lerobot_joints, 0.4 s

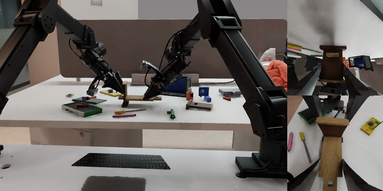R joints 19 141 118 -47 -43 -66, 471 -21 40, 0 71 -70, 100 2 1, 55. L joints -12 136 115 -53 41 -110, 469 71 61, 1 -70 -71, 100 3 -1, 55. Camera -474 -85 264, 97 8 -23, 8 -100 0
{"right_j1.pos": 18.7, "right_j2.pos": 140.9, "right_j3.pos": 117.6, "right_j4.pos": -46.9, "right_j5.pos": -42.6, "right_j6.pos": -65.6, "right_grip.pos": 63, "left_j1.pos": -11.6, "left_j2.pos": 135.9, "left_j3.pos": 114.7, "left_j4.pos": -53.2, "left_j5.pos": 41.5, "left_j6.pos": -110.5, "left_grip.pos": 63}

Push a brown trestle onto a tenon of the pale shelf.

{"right_j1.pos": 18.8, "right_j2.pos": 141.0, "right_j3.pos": 117.6, "right_j4.pos": -47.0, "right_j5.pos": -42.8, "right_j6.pos": -65.3, "right_grip.pos": 17, "left_j1.pos": -11.8, "left_j2.pos": 136.2, "left_j3.pos": 115.0, "left_j4.pos": -53.2, "left_j5.pos": 41.9, "left_j6.pos": -110.6, "left_grip.pos": 23}
